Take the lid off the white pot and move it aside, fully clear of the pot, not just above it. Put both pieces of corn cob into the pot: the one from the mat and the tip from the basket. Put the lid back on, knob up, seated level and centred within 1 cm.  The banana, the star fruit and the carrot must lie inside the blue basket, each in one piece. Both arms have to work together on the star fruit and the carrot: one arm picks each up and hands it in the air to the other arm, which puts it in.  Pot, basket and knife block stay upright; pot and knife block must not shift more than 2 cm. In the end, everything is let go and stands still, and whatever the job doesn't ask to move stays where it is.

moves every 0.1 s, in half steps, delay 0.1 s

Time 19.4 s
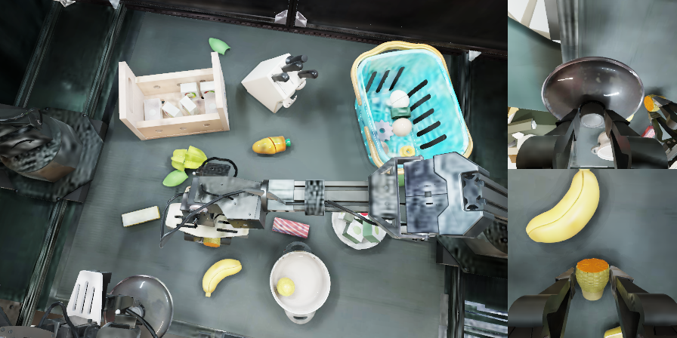C576 R480677252492597476401495514033 L451650225538593501510495599027

R500500502500500500468
R501478506
R502458512
R508414513504512501490
R508370513509522505490
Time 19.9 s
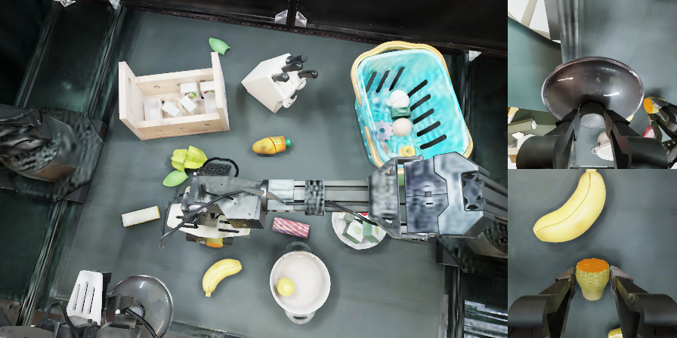C576 R482674252495597476401499515033 L451650225538593501510495599027

R555376488513534494490
R604408463517540481490
R634440436523536476490
R643456427525532476490
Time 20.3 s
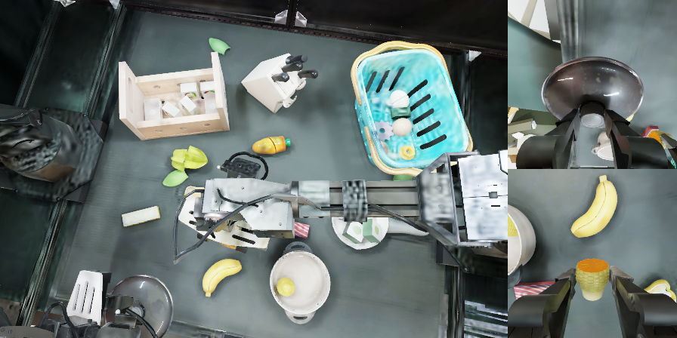C576 R496659248500599486408506538033 L451650225538593501510495599027

R644468433525528480490
R643474441528526484490
R613504455523518491490
R588532465520510495490
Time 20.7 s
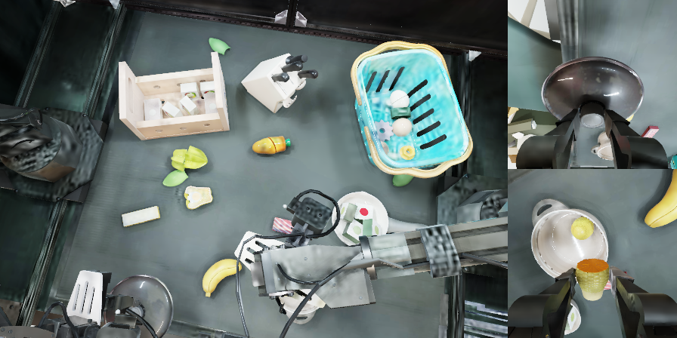C576 R520656236511599501416509553033 L451650225538593501510495599027

R546550483512506498490
R518552497506502501490
R503550504
R503554506
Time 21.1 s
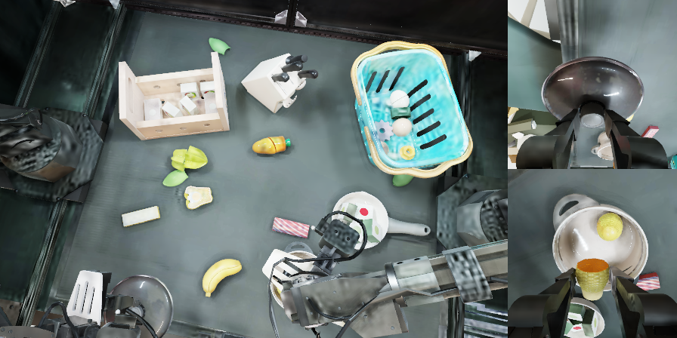C576 R525664234510599505417506555033 L451650225538593501510495599027

R503552504
R503546504
R503530504
R503518504
